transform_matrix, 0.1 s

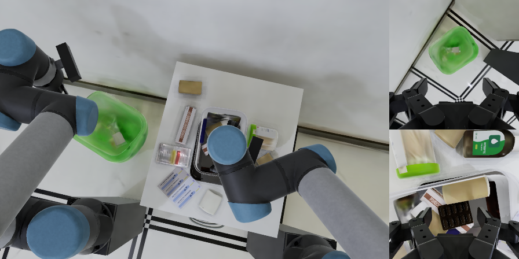R 269 -29 68, 12 -4 -99, -97 21 -13, 69. L 353 427 85, 0 0 -100, -84 -54 0, 85. Camera 125 27 1003, 19 3 -98, 16 -99 0
right matrix: -0.212 -0.969 0.125 0.269 -0.977 0.209 -0.040 -0.029 0.013 -0.130 -0.991 0.068; gripper: 0.069
left matrix: 0.545 -0.839 -0.002 0.353 -0.839 -0.545 -0.005 0.427 0.003 0.004 -1.000 0.085; gripper: 0.085

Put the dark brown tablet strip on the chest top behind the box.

right matrix: -0.213 -0.970 0.120 0.271 -0.977 0.210 -0.041 -0.030 0.015 -0.126 -0.992 0.053
left matrix: 0.545 -0.839 -0.002 0.352 -0.839 -0.544 -0.005 0.427 0.003 0.004 -1.000 0.085
